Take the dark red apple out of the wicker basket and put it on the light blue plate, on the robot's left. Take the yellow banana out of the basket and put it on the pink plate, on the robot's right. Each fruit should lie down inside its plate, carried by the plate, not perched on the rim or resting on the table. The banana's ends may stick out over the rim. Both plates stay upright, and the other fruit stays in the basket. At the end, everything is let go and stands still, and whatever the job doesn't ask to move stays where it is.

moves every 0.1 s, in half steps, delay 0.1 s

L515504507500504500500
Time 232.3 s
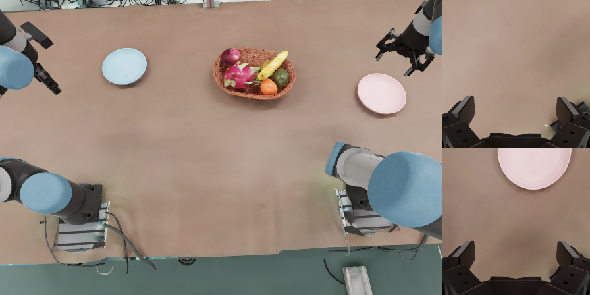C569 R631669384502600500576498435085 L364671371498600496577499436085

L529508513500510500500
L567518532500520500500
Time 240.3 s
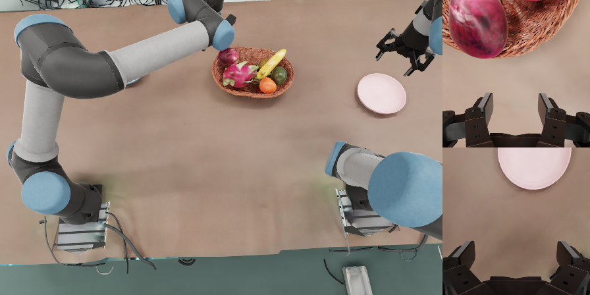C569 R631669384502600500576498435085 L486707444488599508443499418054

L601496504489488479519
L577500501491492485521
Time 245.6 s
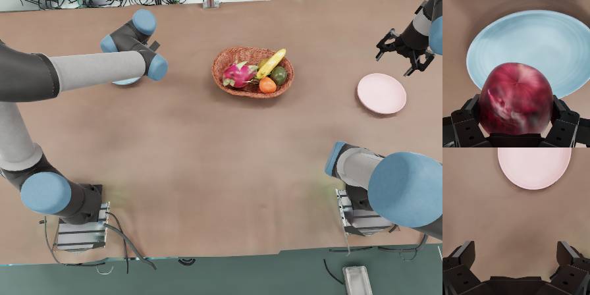C569 R631669384502600500576498435085 L396720445448581529449499414066

L439528500506500509490
L474514500
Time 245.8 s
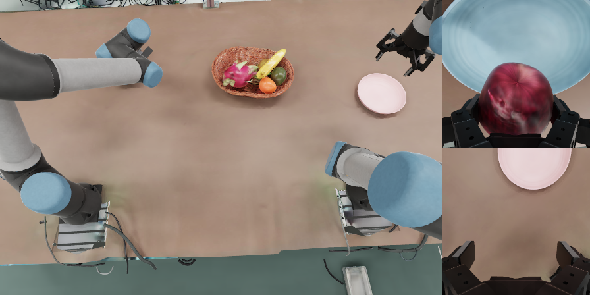C569 R631669384502600500576498435085 L388724445445578531450499414066

L488506500
hold
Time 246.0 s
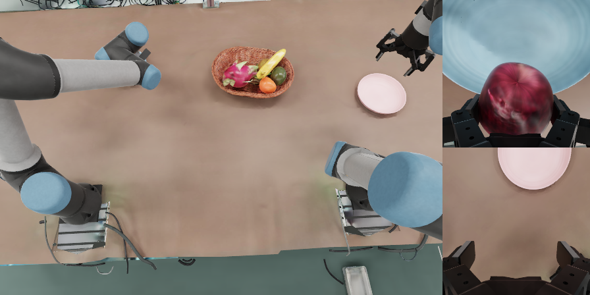C569 R631669384502600500576498435085 L386725445444577532449499414066

hold
L497508501
L496516500
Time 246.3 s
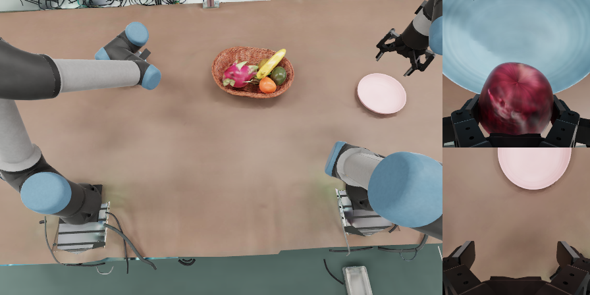C569 R631669384502600500576498435085 L386725445444577532449499414066

L496528500
L496534500
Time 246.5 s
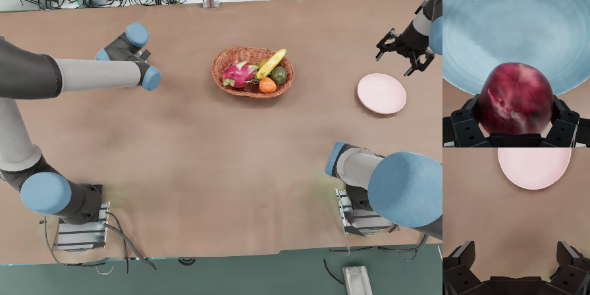C569 R631669384502600500576498435085 L386727445444577532449500414066

L497532501
L498526499
